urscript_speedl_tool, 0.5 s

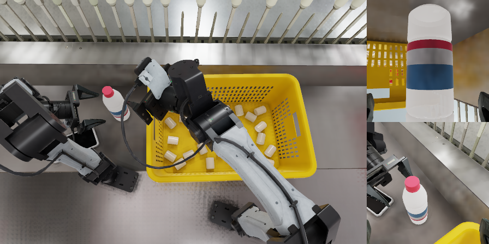R -88 535 265, -75 47 46, 52 1 85, 98. L -260 714 281, 80 54 26, -32 1 95, 98. Camera 830, 3 95 32, 100 -3 0

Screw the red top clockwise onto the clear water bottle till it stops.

speedl(in_tool([0.000, 0.000, 0.000, 0.00, 0.00, 0.00]), a=5) # right
rq_move(1) # right
speedl(in_tool([0.000, 0.000, -0.001, 0.00, 0.00, 0.00]), a=5) # left
rq_move(0) # left
